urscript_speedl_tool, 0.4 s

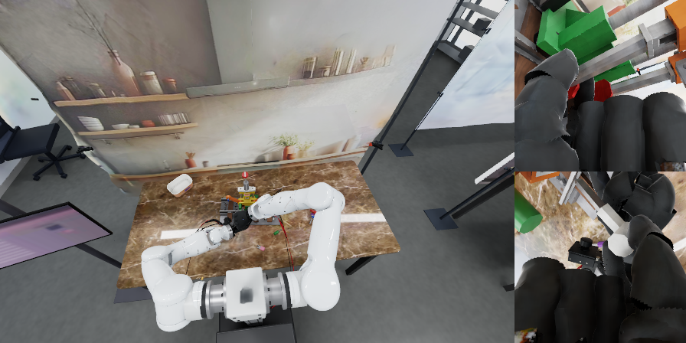R -109 1090 506, 2 100 0, 100 -2 -2, 18, tips 13 -127 205, 18 -156 187, -24 -127 100, -12 -128 91, 9 -120 81. L -108 1179 597, 1 32 95, 100 -3 -1, 10, tips -15 133 199, -9 145 188, -28 125 101, -16 123 93, 2 118 87. Camera 1262, -2 79 62, 100 2 0

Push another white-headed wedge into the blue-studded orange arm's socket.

speedl(in_tool([0.000, 0.000, 0.000, 0.00, 0.00, 0.00]), a=5) # right
rq_move(255) # right
set_thumb([0.000, 0.000, 0.000]) # right
set_index([0.000, 0.000, 0.000]) # right
set_middle([0.000, 0.000, 0.000]) # right
set_ring([0.000, 0.000, 0.000]) # right
set_little([0.000, 0.000, 0.000]) # right
speedl(in_tool([0.003, 0.000, 0.003, -0.01, 0.04, 0.00]), a=5) # left
rq_move(255) # left
set_thumb([0.000, 0.000, 0.000]) # left
set_index([0.000, 0.000, 0.000]) # left
set_middle([0.000, 0.000, 0.000]) # left
set_ring([0.000, 0.000, 0.000]) # left
set_little([0.000, 0.000, 0.000]) # left
